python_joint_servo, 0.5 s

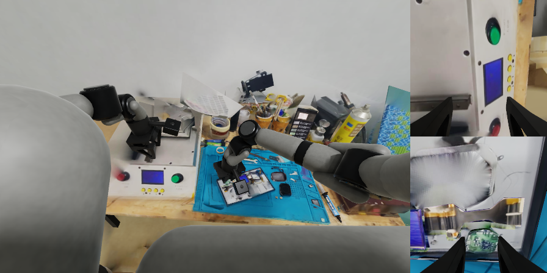R joints -33 15 -52 -74 -87 -63 -53, 450 -22 19, 1 0 -100, -34 94 0, 29. L joints -39 75 -47 -126 -3 28 -69, 438 222 210, -1 -18 -98, -100 10 0, 50. Torso joints 705. Base. Camera 62 61 652, 70 1 -71, 0 -100 0
right.servo_j([-0.572, 0.265, -0.910, -1.290, -1.512, -1.102, -0.929])
right.gripper.move(0.029)
left.servo_j([-0.682, 1.312, -0.814, -2.199, -0.057, 0.497, -1.197])
left.gripper.move(0.050)
torso.move(0.705)
base.move(0.000, 0.000, 0.000)

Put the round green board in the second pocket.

right.servo_j([-0.572, 0.374, -0.953, -1.482, -1.449, -1.018, -1.005])
right.gripper.move(0.025)
